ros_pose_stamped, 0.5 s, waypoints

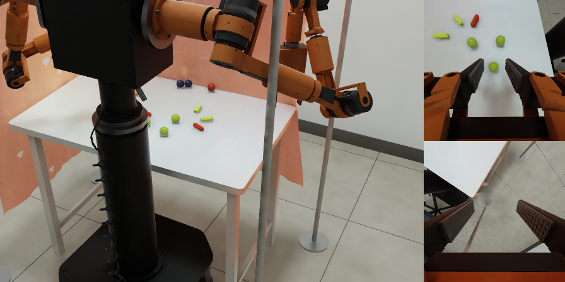R 282 -413 270, -1 0 -100, 65 -76 -1, 72. L 337 175 106, 0 -56 -83, -100 -1 1, 39. Camera -1054 -867 1056, 74 39 -55, 47 -88 0
right_pose: {position: {x: 0.2819, y: -0.4134, z: 0.2700}, orientation: {x: -0.938, y: -0.345, z: 0.005, w: 0.004}}
right_gripper: {position: 0.0722}
left_pose: {position: {x: 0.3367, y: 0.1748, z: 0.1061}, orientation: {x: 0.680, y: -0.671, z: 0.205, w: 0.211}}
left_gripper: {position: 0.0393}

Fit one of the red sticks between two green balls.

right_pose: {position: {x: 0.2818, y: -0.4134, z: 0.2700}, orientation: {x: -0.939, y: -0.345, z: 0.005, w: 0.004}}
left_pose: {position: {x: 0.3383, y: 0.1767, z: 0.1092}, orientation: {x: 0.681, y: -0.673, z: 0.205, w: 0.205}}
left_gripper: {position: 0.0318}
